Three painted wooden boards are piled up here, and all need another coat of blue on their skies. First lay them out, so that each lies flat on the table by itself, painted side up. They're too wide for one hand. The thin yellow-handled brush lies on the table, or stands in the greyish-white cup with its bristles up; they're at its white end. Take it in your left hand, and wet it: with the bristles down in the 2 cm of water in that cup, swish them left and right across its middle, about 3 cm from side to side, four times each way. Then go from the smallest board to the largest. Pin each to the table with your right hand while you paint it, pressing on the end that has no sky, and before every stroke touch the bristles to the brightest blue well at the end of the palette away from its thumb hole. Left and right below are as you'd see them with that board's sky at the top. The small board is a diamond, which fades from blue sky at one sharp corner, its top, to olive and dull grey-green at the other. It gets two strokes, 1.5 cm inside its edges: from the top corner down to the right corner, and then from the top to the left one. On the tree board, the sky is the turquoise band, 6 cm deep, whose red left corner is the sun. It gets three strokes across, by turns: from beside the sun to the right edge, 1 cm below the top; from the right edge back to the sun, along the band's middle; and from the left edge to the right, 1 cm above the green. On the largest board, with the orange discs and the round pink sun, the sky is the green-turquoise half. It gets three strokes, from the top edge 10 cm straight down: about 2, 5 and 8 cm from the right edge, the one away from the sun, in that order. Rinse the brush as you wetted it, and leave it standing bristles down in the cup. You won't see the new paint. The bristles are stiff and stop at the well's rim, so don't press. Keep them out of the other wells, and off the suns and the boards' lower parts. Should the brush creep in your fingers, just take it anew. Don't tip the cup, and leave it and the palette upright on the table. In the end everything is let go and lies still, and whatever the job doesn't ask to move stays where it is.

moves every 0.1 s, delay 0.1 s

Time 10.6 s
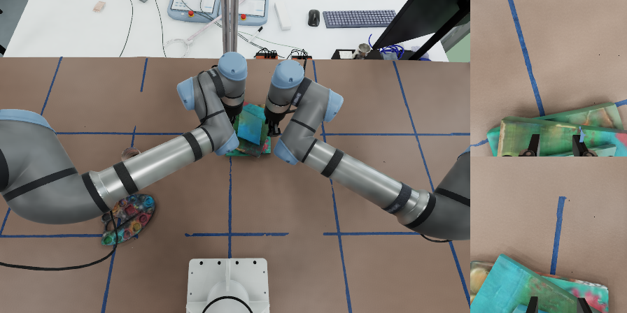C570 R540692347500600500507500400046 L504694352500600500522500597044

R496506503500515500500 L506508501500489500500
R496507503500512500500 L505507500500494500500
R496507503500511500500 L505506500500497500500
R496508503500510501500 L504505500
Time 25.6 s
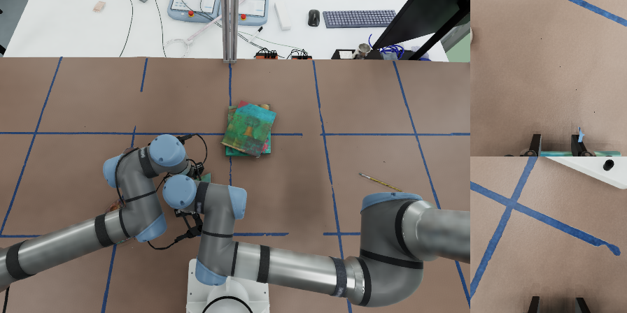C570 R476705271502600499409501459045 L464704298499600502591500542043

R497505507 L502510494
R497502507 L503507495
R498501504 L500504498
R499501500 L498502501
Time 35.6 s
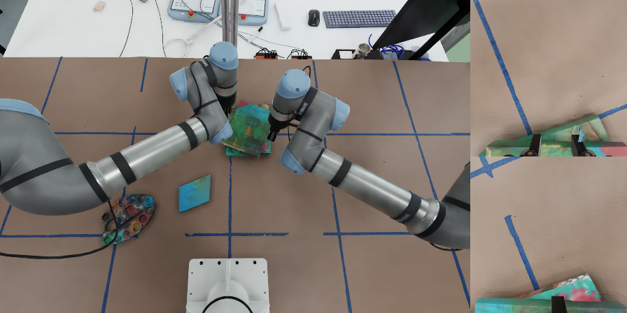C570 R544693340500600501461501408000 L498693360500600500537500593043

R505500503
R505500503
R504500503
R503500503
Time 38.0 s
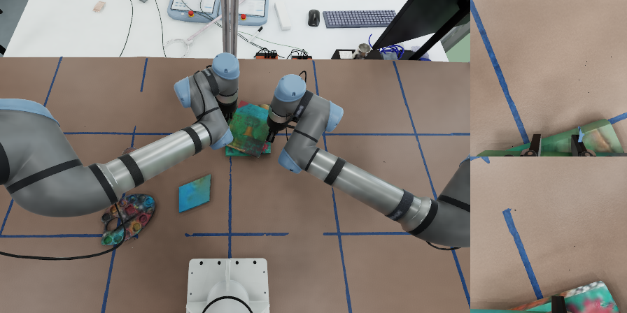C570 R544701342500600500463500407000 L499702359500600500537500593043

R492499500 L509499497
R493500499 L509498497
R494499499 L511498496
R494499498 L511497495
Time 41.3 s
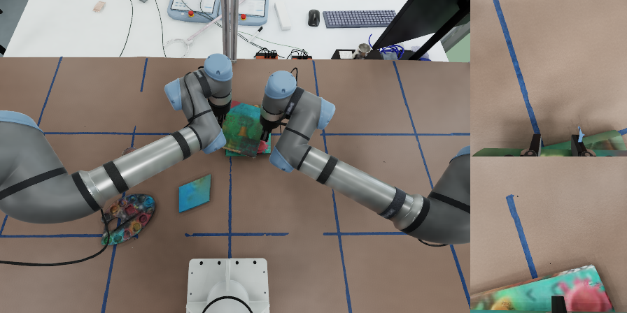C570 R537697342502600499470500405000 L492698355499600501529500596043

R474497497501494501500 L488496488500495499500
R474498497500494501500 L488497488500495499500
R473498497500493501500 L487497487500495499500
R472498497500493502500 L486496487500495499500
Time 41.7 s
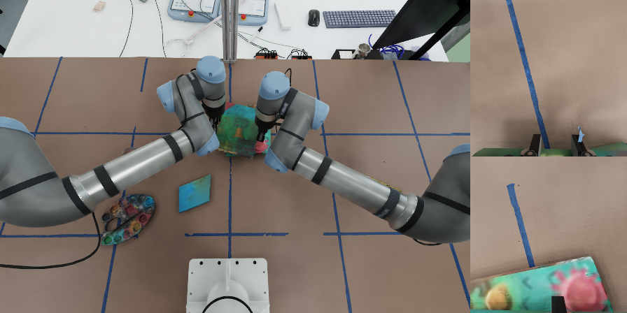C570 R533697341502600500474500404000 L487698352498600500524500597043

R474497497500493502500 L489496488500496498500
R474497497500493502500 L488496488500496498500
R473497497500493501500 L488496488500495498500
R472497497501493501500 L487497488500495498500
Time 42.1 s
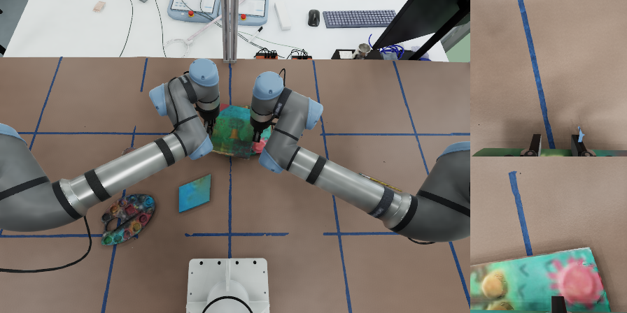C570 R529697341501600499478500402000 L483698350499600500520500598043

R471497496501493501500 L486497487500495499500
R474497496501494501500 L489497489500495499500
R474497496500494501500 L488496489500495499500
R473497496500494501500 L488496489500495499500
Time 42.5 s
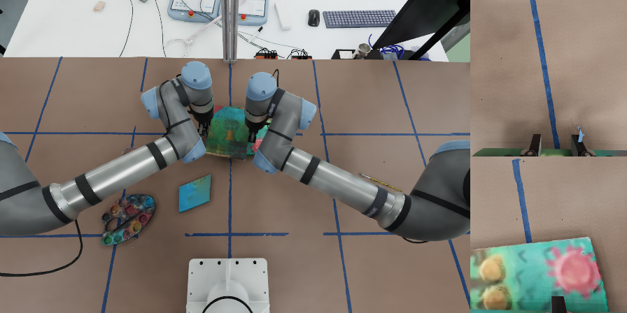C570 R524697341502600500483500401000 L478698347498600500515500599043

R472497496500493501500 L487496488500495498500
R471497496500493502500 L486496488500495498500
R474497496500494502500 L489496489500496498500
R473497496500494502500 L489496489500495498500
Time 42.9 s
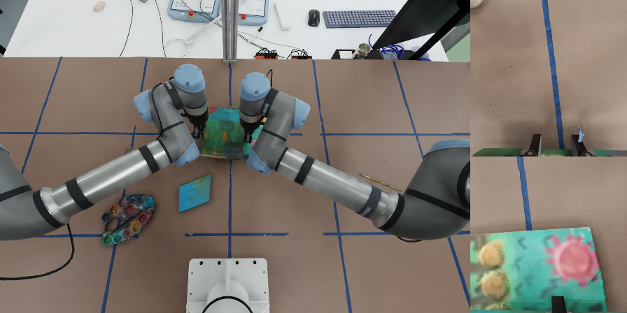C570 R520697340502600500488500401000 L473698345499600500510500599043

R473497496500493502500 L488496489500495499500
R471498496500493501500 L487496488500495499500
R470498495500493501500 L485496488500495499500
R473498496500494501500 L488496490500496499500
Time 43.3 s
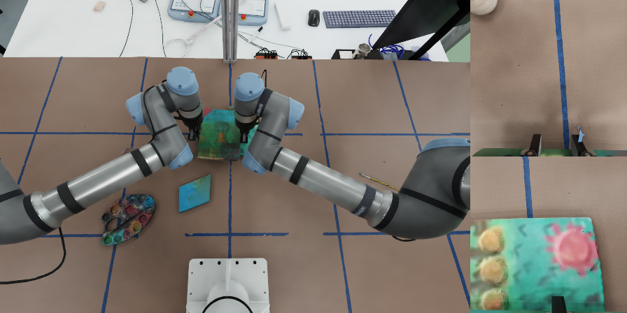C570 R516697340502600500492500400000 L469698343499600500506500600043

R473497496500494501500 L488496490500495499500
R472497496500493502500 L488496490500495498500
R471497495500493502500 L487496489500495498500
R470497495500493502500 L486496488500494498500
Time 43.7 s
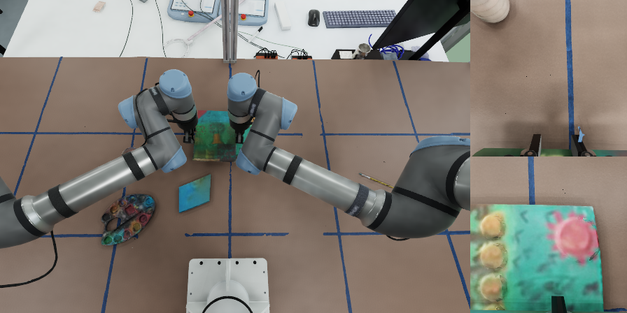C570 R511697340502600500497500400000 L464698340499600500501500600043

R473497495501494502500 L489496490500495498500
R473497495501494501500 L489496490500495499500
R472497495500493501500 L488496490500495499500
R471497495500493501500 L486496489500495499500
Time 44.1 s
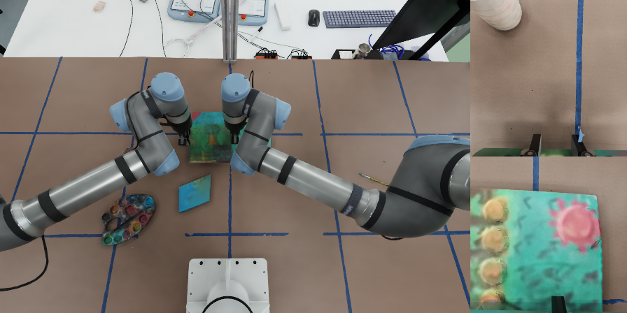C570 R507697339502600500501500400000 L460698337499600500496500600043

R469497495500492501500 L485496489501495499500
R473497495500494502500 L489496491501496499500
R472497495500494502500 L488496491501495499500
R472497495500494502500 L488496490501495499500
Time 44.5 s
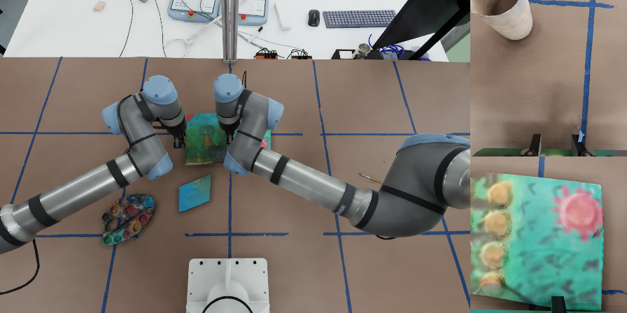C570 R502697339502600500506500400000 L455698335499600500492500600043

R470498494500493501500 L487496489500495499500
R469498494500492501500 L485496489500494498500
R473498494500493501500 L489496491500496498500
R472498494500493501500 L489496491500495498500
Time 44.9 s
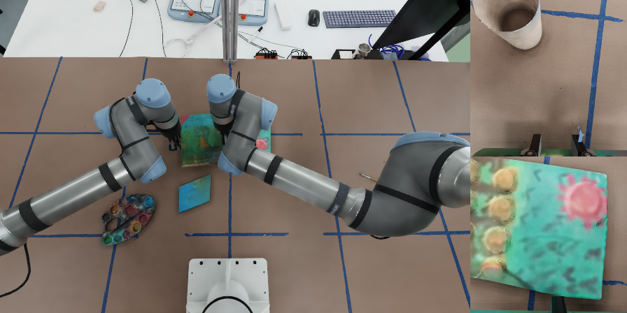C570 R497697339502600500511500401000 L450698332498600500487500599043

R472497494500494502500 L488496491500495498500
R470497494500493502500 L487496490501495499500
R469497494500493502500 L486496490501494499500
R473497494500494501500 L490496492501496499500
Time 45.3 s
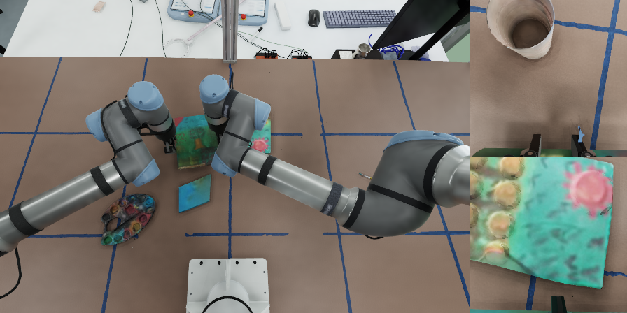C570 R492697338502600500516500401000 L446698330499600500482500598043

R472498494500494501500 L489496492501495499500
R472498493500494501500 L488496491501495499500
R470498493500493501500 L487496490500495498500
R468498493500493502500 L486496489500494498500
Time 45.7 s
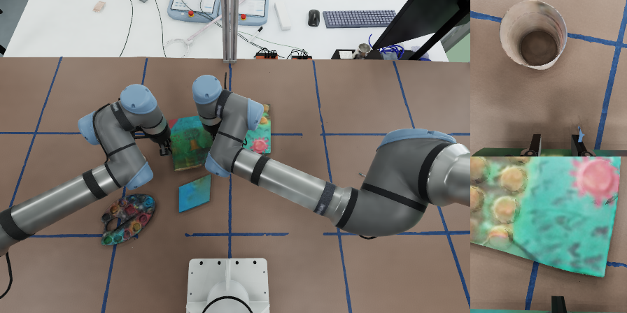C570 R488697338502600500520500402000 L442698328498600500478500597043

R473497493500494502500 L490496492500496498500
R473499493500494502500 L490498492501496499500
R472501493500494501500 L489500492501496499500
R470503493499493501500 L488501491501495499500
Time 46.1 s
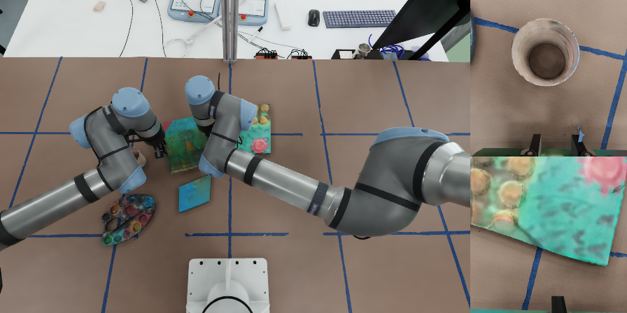C570 R483698338501600501525500403000 L438698325499600500474500596043

R470504493499493501500 L488502491501495499500
R474509493499494501500 L492507492501496498500
R479513494500496501500 L496512495501497498500
R484513494500497501500 L500512497
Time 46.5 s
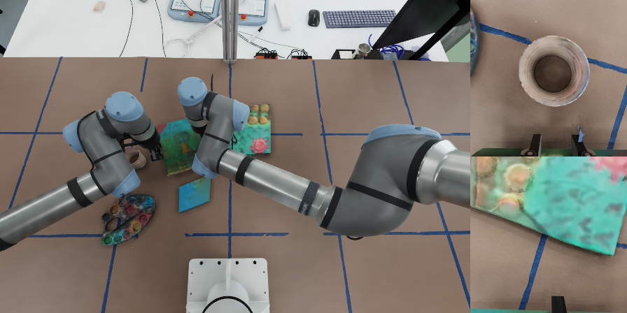C570 R479700337502600500529500404000 L434700323499600500469500595043

R487513494 L503513499
R489513494 L504513500
R490511494 L505511501
R490510494 L505510501
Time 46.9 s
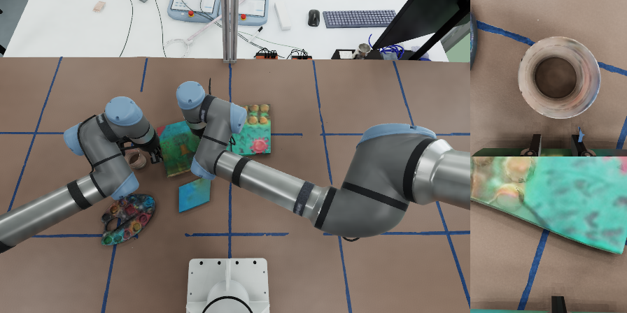C570 R478703337502600500530500405000 L433703322499600500468500595043

R490506494 L506506501
R491503494 L507503501
R494502496 L503502501
R496501497 L499502501
